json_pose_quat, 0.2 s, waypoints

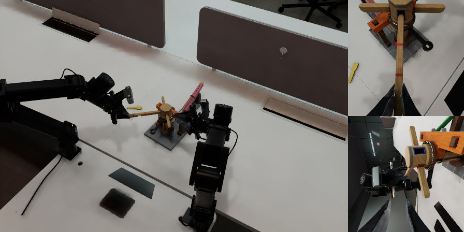R 235 -70 196, -1 98 -18, 0 -18 -98, 24. L 183 129 148, 42 -49 -76, -76 -65 0, 10. Camera -491 -472 1125, 58 33 -74, 50 -86 0
{"right": {"position": [0.235, -0.070, 0.196], "rotation": [0.640, -0.768, -0.001, 0.003], "gripper": 0.024}, "left": {"position": [0.183, 0.129, 0.148], "rotation": [0.145, 0.854, -0.391, 0.312], "gripper": 0.010}}

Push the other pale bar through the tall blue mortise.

{"left": {"position": [0.187, 0.123, 0.150], "rotation": [0.147, 0.851, -0.390, 0.319], "gripper": 0.000}}
